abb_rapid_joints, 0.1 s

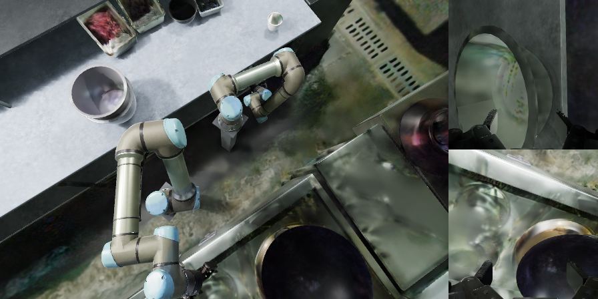R joints 45 -126 111 -96 -70 -40, 379 -365 412, 48 2 -88, 1 100 3, 88. L joints 152 3 114 -203 -47 -186, -126 742 -405, -63 27 -73, 66 -30 -69, 72. Camera 225 -61 1348, -11 14 -98, 80 60 0
T_ROB_R: MoveAbsJ [44.8,-126.4,111.4,-95.9,-69.7,-39.8], vmax, fine, tool0;
T_ROB_R: g_MoveTo 87.6;
T_ROB_L: MoveAbsJ [151.8,3.4,113.7,-202.8,-46.7,-185.7], vmax, fine, tool0;
T_ROB_L: g_MoveTo 71.8;

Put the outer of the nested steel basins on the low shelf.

T_ROB_L: MoveAbsJ [151.7,3.4,113.8,-203.2,-46.7,-185.3], vmax, fine, tool0;
T_ROB_L: g_MoveTo 72.0;
